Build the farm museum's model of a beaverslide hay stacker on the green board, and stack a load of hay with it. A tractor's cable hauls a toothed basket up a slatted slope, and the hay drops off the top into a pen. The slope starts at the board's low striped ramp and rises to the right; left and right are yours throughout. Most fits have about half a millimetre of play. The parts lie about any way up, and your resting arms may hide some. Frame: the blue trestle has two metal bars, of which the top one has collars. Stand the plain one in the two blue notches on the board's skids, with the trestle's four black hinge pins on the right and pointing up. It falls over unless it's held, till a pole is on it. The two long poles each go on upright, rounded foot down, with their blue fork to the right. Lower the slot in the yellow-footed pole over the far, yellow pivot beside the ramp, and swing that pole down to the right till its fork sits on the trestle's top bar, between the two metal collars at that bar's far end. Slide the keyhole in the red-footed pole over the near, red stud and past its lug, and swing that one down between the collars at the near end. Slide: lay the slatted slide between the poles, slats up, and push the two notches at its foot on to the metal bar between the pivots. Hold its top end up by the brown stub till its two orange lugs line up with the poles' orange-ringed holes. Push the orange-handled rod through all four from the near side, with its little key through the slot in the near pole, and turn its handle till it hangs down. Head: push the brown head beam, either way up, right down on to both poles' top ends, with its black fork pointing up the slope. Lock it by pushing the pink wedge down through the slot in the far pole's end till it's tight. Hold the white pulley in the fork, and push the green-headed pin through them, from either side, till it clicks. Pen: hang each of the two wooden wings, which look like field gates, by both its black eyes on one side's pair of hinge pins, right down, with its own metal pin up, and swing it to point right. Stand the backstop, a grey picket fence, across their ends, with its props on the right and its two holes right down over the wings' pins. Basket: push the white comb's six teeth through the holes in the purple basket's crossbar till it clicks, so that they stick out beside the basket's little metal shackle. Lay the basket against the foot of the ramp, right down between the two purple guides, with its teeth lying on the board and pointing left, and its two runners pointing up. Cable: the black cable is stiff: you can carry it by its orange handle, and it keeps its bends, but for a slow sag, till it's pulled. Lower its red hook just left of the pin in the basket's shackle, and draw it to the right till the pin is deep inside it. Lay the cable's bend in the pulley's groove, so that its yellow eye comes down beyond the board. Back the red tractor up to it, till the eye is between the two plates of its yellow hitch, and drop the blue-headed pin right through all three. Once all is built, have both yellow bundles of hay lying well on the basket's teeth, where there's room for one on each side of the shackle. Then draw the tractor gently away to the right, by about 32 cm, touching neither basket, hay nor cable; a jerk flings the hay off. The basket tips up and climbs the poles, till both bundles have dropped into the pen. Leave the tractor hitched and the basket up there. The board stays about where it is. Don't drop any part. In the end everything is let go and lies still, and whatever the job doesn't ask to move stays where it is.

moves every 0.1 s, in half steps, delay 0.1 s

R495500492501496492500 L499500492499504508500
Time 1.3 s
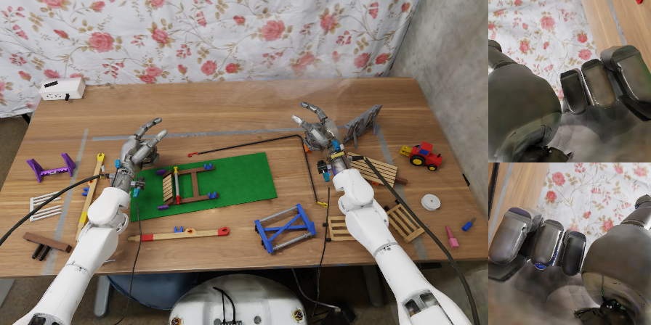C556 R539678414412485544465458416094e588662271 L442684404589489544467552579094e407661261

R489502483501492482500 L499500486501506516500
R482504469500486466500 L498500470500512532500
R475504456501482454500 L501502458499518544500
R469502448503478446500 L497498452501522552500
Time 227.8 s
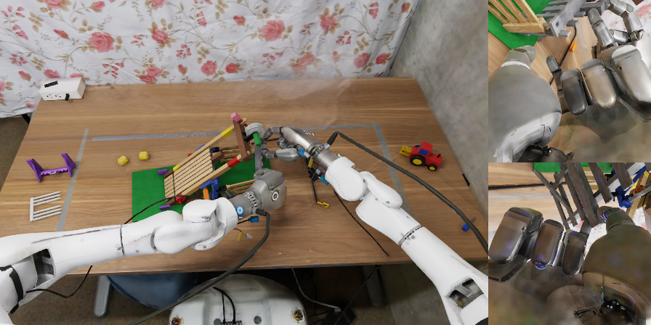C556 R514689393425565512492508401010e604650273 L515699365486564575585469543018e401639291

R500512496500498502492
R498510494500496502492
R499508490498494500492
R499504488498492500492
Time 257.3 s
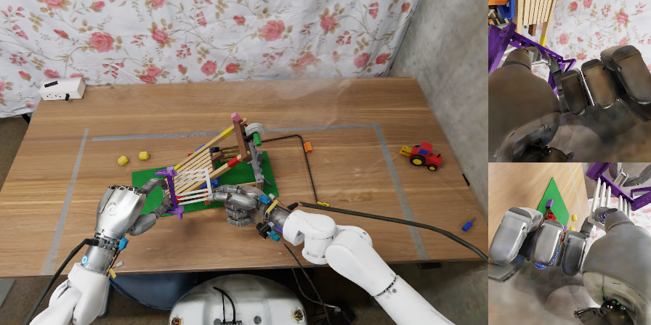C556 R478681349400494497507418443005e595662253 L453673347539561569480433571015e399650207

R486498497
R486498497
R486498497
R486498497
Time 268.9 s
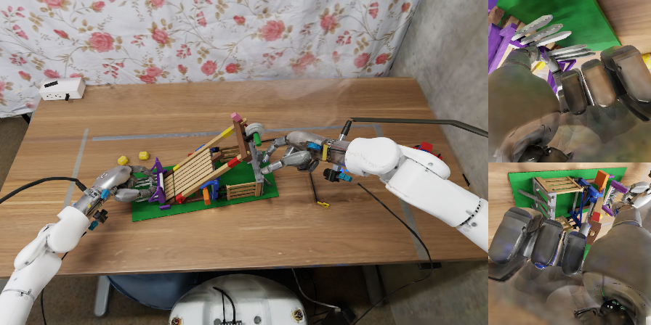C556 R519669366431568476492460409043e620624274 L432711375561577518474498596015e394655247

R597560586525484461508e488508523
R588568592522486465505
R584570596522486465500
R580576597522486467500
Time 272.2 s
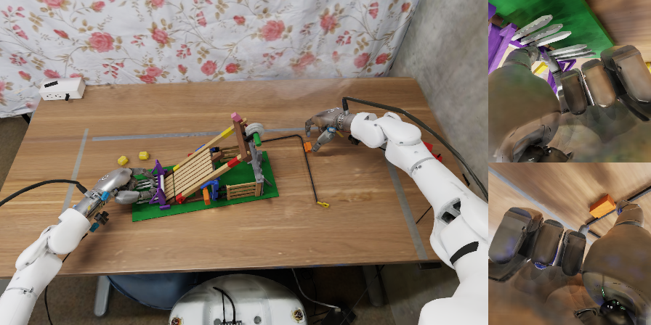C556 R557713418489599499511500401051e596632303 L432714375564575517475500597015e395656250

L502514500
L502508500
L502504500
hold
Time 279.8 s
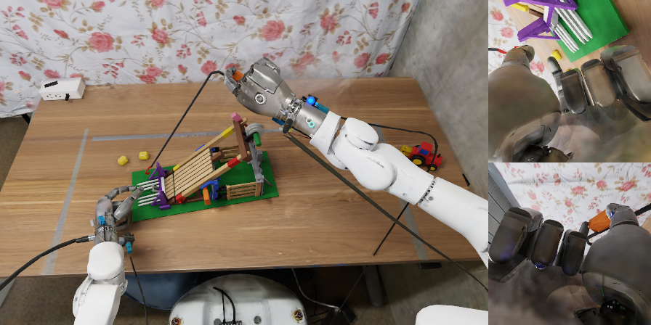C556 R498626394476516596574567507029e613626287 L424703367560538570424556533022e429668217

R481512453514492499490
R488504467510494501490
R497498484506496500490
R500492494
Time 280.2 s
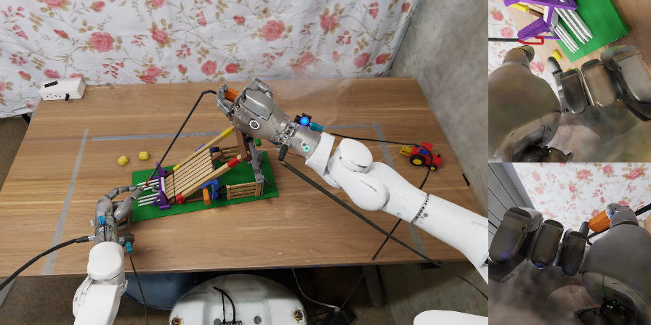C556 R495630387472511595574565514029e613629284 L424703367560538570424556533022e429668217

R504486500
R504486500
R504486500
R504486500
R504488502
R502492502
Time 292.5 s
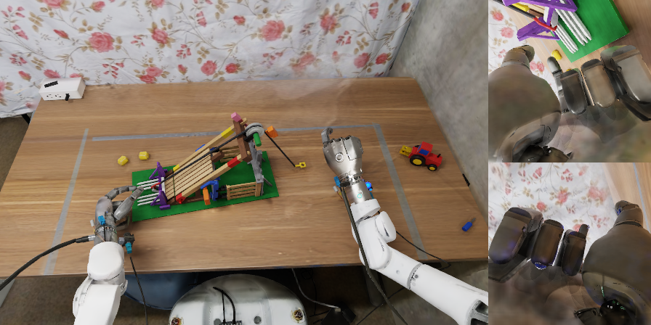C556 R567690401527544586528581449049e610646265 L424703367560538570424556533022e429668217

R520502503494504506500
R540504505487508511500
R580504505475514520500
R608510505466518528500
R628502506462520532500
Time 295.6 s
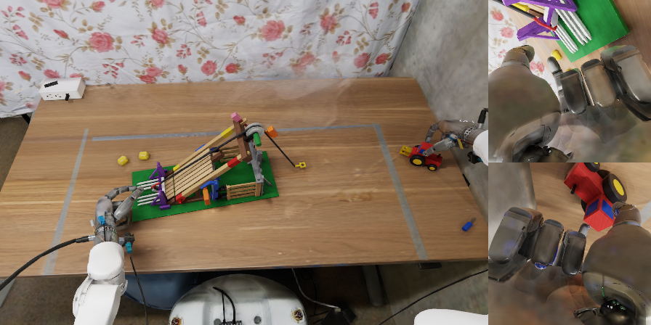C556 R646705405491599507455502411043e613626288 L424703367560538570424556533022e429668217

R498510502
R498508502500500500494
R498508502500500500494
R498506502500500500462
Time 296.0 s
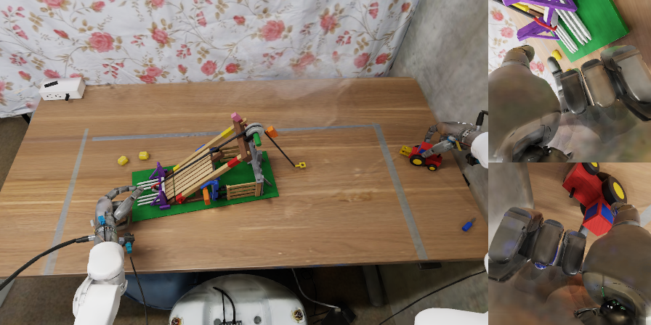C556 R645708405491599507454502411037e612626289 L424703367560538570424556533022e429668217

R498502502500500500464
R500500502502500500478
R500500502502500500478
R500500500500500502478
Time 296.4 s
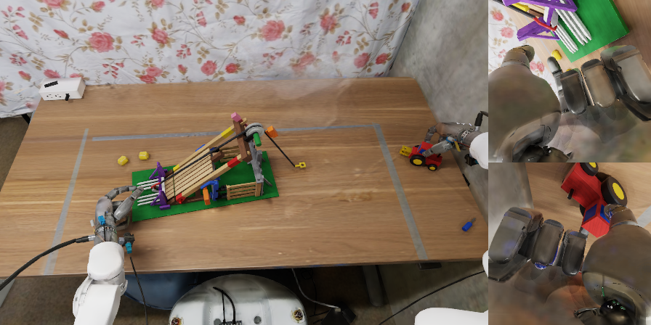C556 R645708406491599507454502411025e612626289 L424703367560538570424556533022e429668217

hold
hold
hold
hold
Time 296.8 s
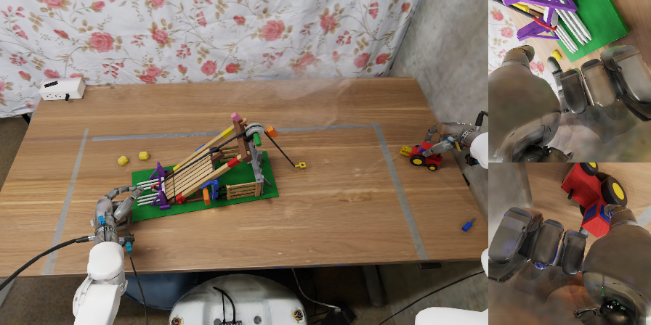C556 R645708406490599507454502411025e612626289 L424703367560538570424556533022e429668217

R496480500
R492460499500498500490
R450450501502486498490
R410452500502476498490
R370470496500466500490
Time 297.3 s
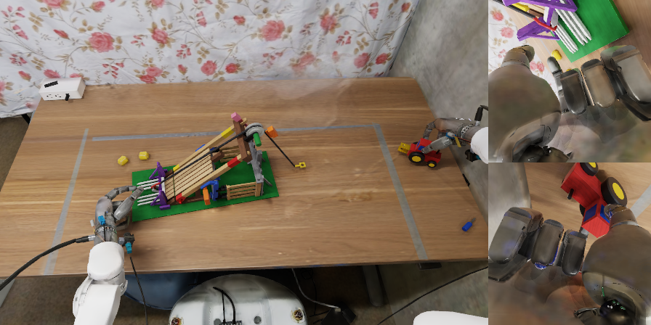C556 R636701405490599505462501408025e615625284 L424703367560538570424556533022e429668217

R362478493500464500490
R358484495502464500490
R358488495502466500490
R360500495500466500490
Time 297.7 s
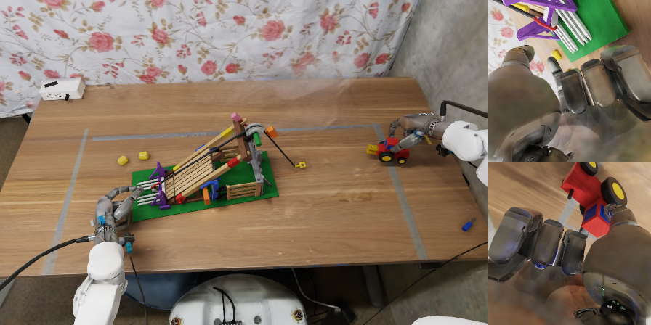C556 R608699404489599503485501401025e617625281 L424703367560538570424556533022e429668217

R358510495500464500490
R364514497500466502490
R376514500500470502490
R402514502502478500490
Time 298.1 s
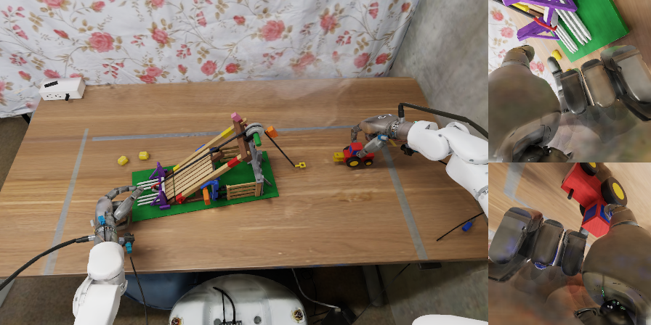C556 R583703402490599499508500400025e614628284 L424703367560538570424556533022e429668217

R418512503502482502490
R446508503502486502490
R462504506502490502490
R486498507
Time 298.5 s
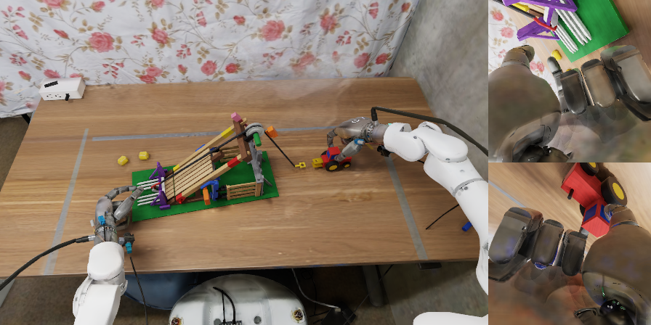C556 R571707401490599498518500402025e610631287 L424703367560538570424556533022e429668217

R494494506
R502492506
R502492506
R502492506
R502492506
R502494506
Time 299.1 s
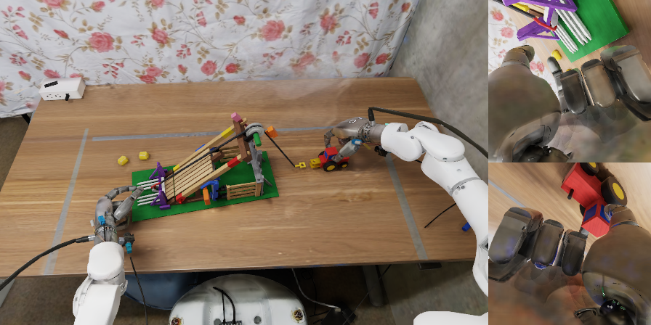C556 R570707401489599498519500402025e610631288 L424703367560538570424556533022e429668217

R500496504
hold
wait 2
R490502499
R484506497
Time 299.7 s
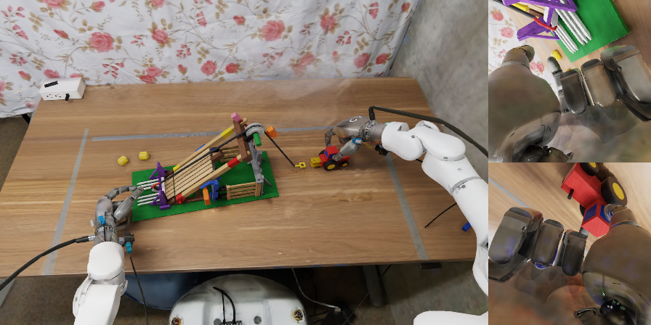C556 R570706402489599499518501402025e610632288 L424703367560538570424556533022e429668217

R480510495
R480510493
R480508493
R480506493
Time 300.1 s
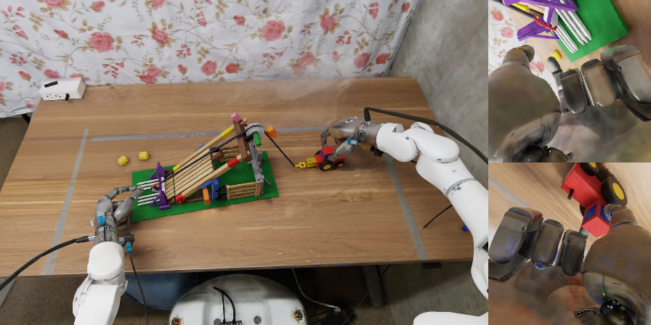C556 R566707402489599499518501402025e609632287 L424703367560538570424556533022e429668217

R482506493
R484504495
R488504495
R488504495
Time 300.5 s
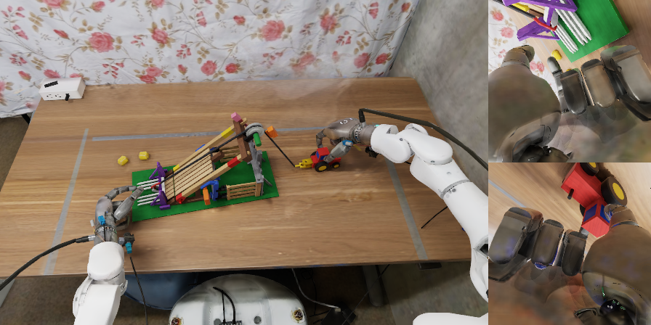C556 R563707401489599499519501402025e609633287 L424703367560538570424556533022e429668217

R486504493
R488504493
R494504496
R500504498
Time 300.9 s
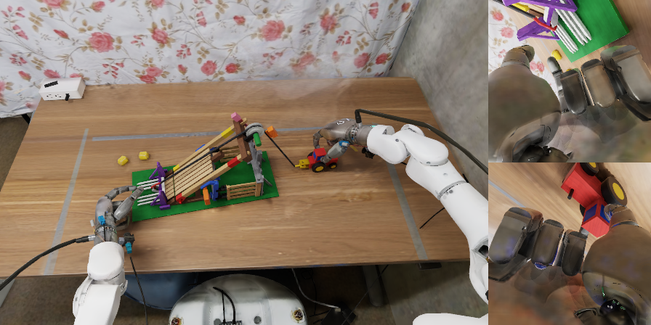C556 R561707400489599499519501402025e609634287 L424703367560538570424556533022e429668217

R500504498
R502504498
R502504498
R500504498
R500502498
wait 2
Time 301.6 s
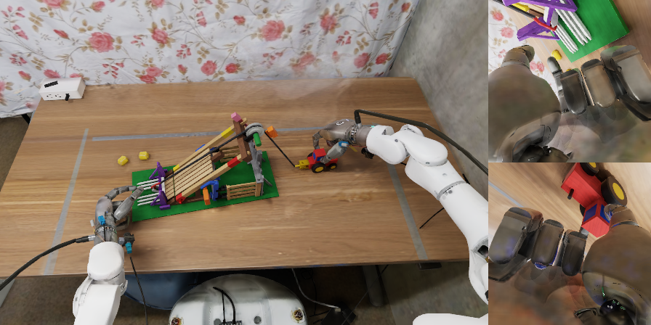C556 R561708400489599499519501402025e609634287 L424703367560538570424556533022e428668218

hold
R500500500500500500518 L493502510498504506505
R500500500500500500518 L487506519493508514505
R500500498500500500516 L478506531490512523507
L476508537488514527505
R502490498 L473508540486516529506
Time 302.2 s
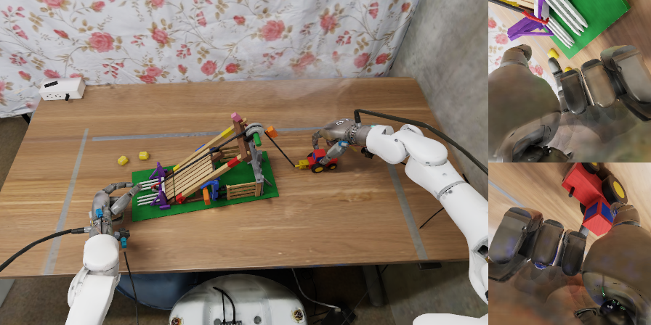C556 R560707400489599499519501402038e609633286 L420705372558551563420548536029e421668224

R506478500 L475508542486516529500
R514458499500500498500 L475508542486516529506
R520446495502498496500 L477510541486516529505
R558458474509494481500 L475510539486516529506
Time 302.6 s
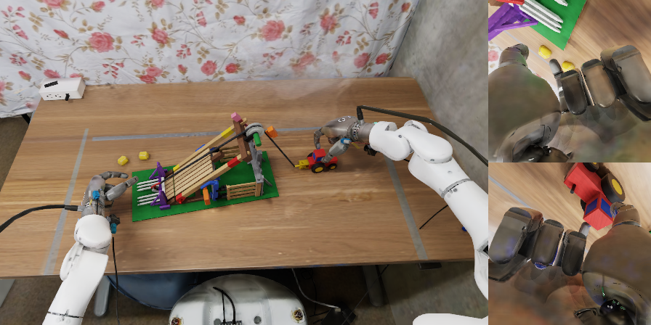C556 R562700400490599499519501402038e613630283 L414707380552568551415534541036e410665235

R590482448514490469500 L475510539486516527505
R611504427515488461500 L473512538486516529507
R613512419515486459500 L473512540486516529505
R614516417515486459500 L473512544484518531500
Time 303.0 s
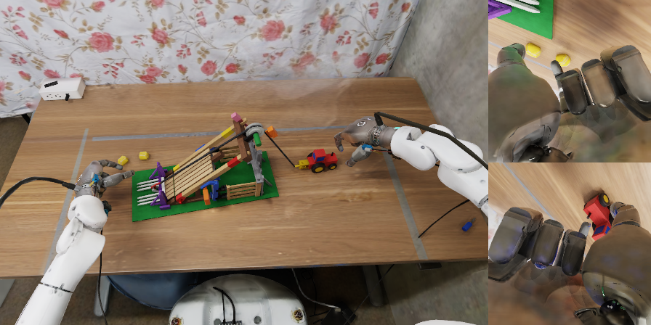C556 R582697389513598511527507404038e621619273 L409709387542582538415521547044e401660248

R614522415515484459500e525430417 L469514546484518535500
R612528413515484459496e514486401 L467512548484520537500
R622530410517484457500e510542372 L471516544482520535500
R651528399521484449500e506562344 L473512540486516531500
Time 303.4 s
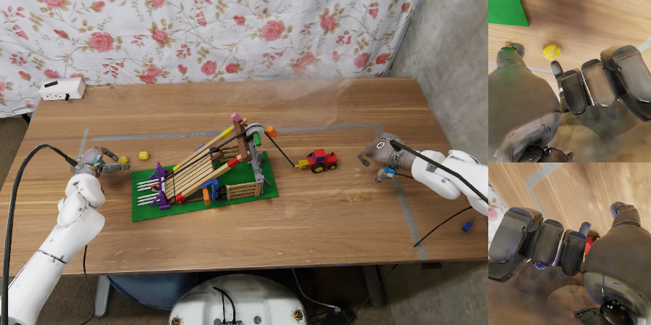C556 R596700379532592522538509408036e626612258 L402712396524594524418507557044e395653261

R680532383524486445500e503560328 L478510533488512525500
R696536376522490445500e497540329 L487512521491510517500
R684538380519492449500e491518355 L489506515493506512500
R639542399515492461500 L492504505496502506500
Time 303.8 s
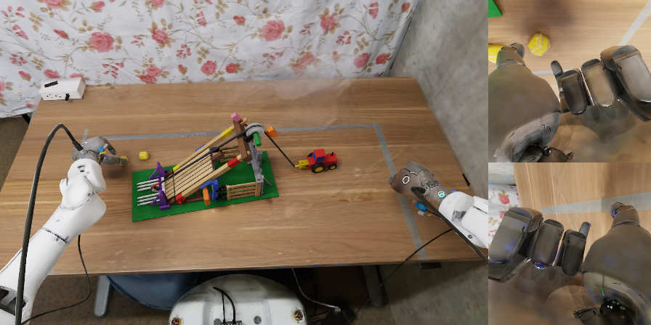C556 R628706361559570541551507414036e625620236 L399713401513598516422500562044e394649269

R607540419514490467500 L494502502
R601544424512492469500 L496502500
R593550428510494473500 L496500500
R572546440507494478500
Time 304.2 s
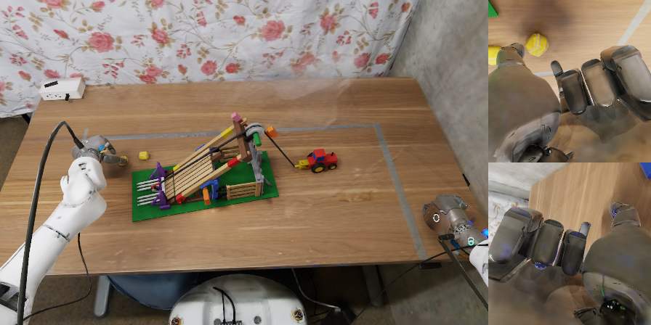C556 R647712349569550553559504419036e623621223 L399713401512598516422500562044e394648271

R561540450507496482500
R542528469505498488500
R529522478503498492500
R513510491
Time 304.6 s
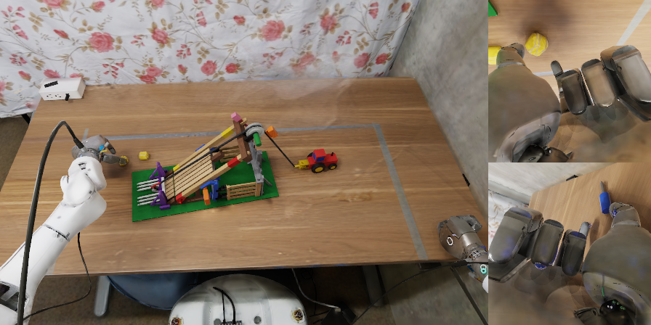C556 R656717342572541557562501421036e621624220 L399713401512598516422500562044e394648271

R506506494
hold
hold
R500504498
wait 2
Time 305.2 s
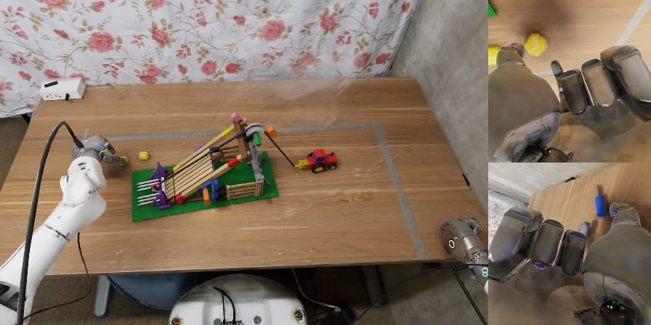C556 R657718341572540557562500421036e621625220 L399713401512598516422500562044e394648271

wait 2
R506506504500500500490 L500512502502500500494
R511510511500498500490 L502522502502500498494
R515510513 L506526500
R513506515 L504522500
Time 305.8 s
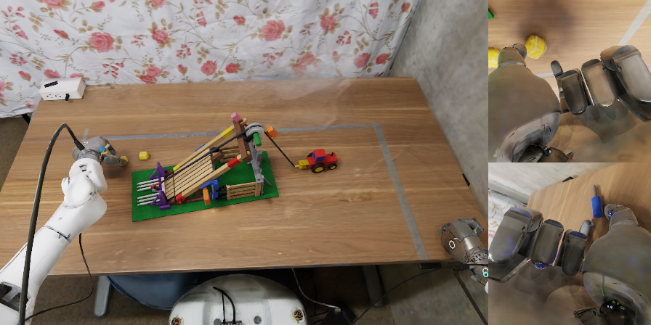C556 R658720342571541557562501422025e621627222 L399716401512598516422499562040e395649271

R507504510 L504514502
R505502510 L506514502
R507504508498498500500 L506514502500498498500
R509506509498498500494 L508514503500498498494
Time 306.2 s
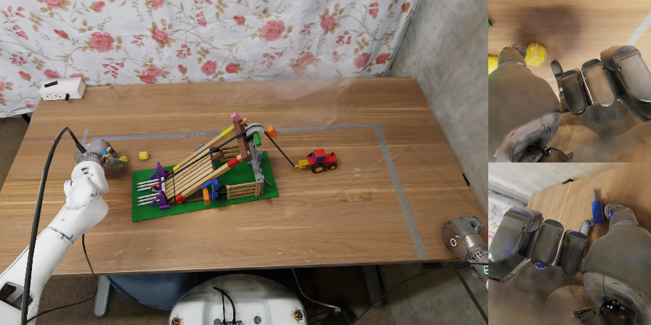C556 R660720344571540558563501422025e621628224 L399719402512598516421500562040e396650271

R510508507498500500494 L506512504500500498494
R506508502498500500478 L504508502500500500465
R504506498498500500481 L504502502500500500468
R502504498500500500493 L506500502502500498479
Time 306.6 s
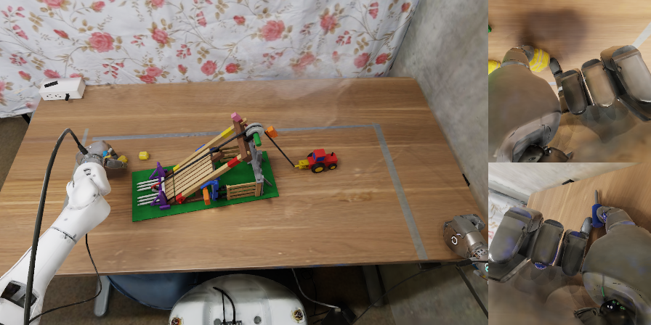C556 R661721345571540558563501423009e621629225 L399721402512598516421500561024e397650272

R500504498500500500493 L506500500502500498479
R500504498498500500493 L506502500500500498479
R500504496 L506502500
R500502496 L504500500
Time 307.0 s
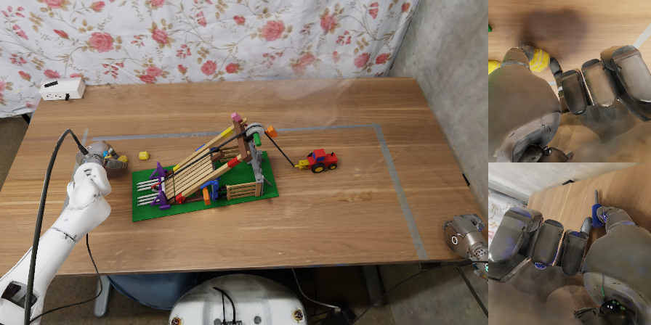C556 R661721345571540558563501423009e621629225 L399721402513598517421500561024e397650272

R500502498
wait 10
R500482498 L500484500
R500464498 L500466500
R481434511502504506493 L510452493502506500490
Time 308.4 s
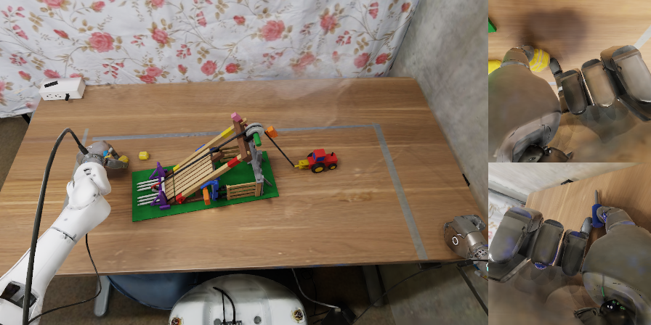C556 R661720344571542557563499422009e622626224 L400719401514598516421501561024e396650270

R464414526501506514493 L519448483504512498490
R429404546500510526493 L547470455506528494490
R408402556500516534493 L570488432508540493490
R388404565502516538493 L573502423508540493490
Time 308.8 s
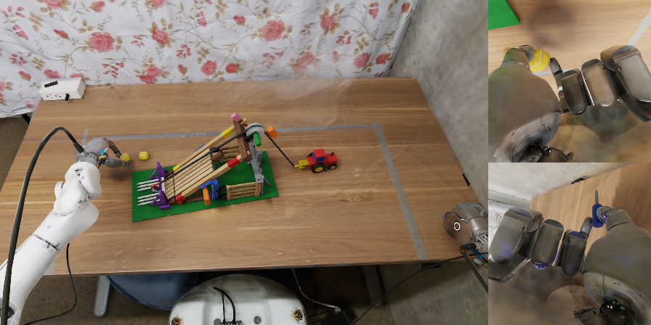C556 R649706349567556548554508416009e624619222 L408712394520597516433501575024e389647262

R388410563500518538493 L567500430508536493490
R386420565499520540493 L552498445506528494490
R383422571501518540493 L541498455504524496490
R379432572501518542493 L528498470504516496490
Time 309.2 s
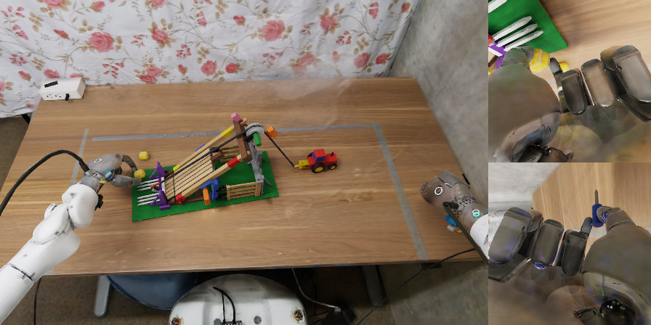C556 R627693359554576536535518408009e624619226 L420712381528595515452500587024e384644251

R379442570499520542493 L517498481504510498490
R377454570499522544493 L507498492
R375462572499522544493
R373476570499522546493 L500496502
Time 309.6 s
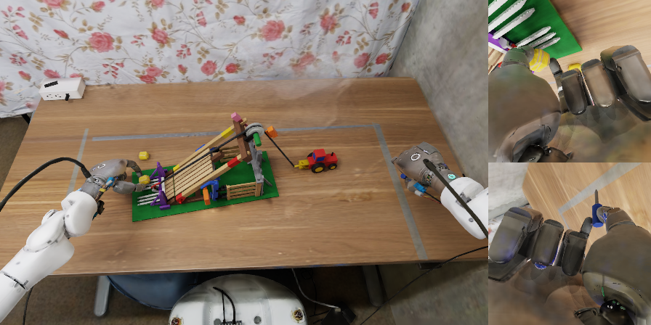C556 R603686371531591526512523403009e625623237 L422713379529594515455500590024e382642248

R371486568499522546493
R374500564497524546493
R372508564497522546493e467568580 L498498504
R372518564497522546493e449592575
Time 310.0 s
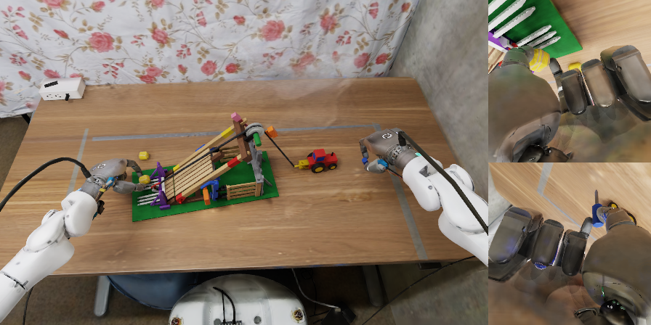C556 R580687382505598520488520403009e621631252 L422712379529594515456499590024e382642248

R368524566497522548493
R384528559497520544493
R396532553497518540493
R423534541498516530493
